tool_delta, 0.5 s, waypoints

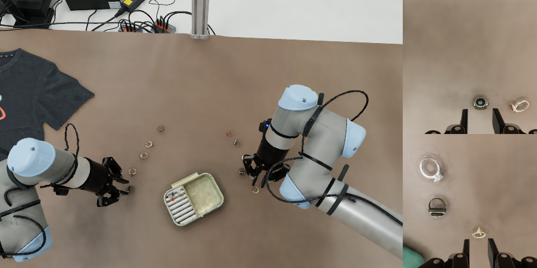R 193 802 196, -12 90 -43, 97 1 -25, 24. L -208 806 178, 39 92 -1, -2 1 100, 31. Camera 844, 2 92 40, 100 -3 0

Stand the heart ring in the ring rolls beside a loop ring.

R502502501499497502501 L500501500500500502499
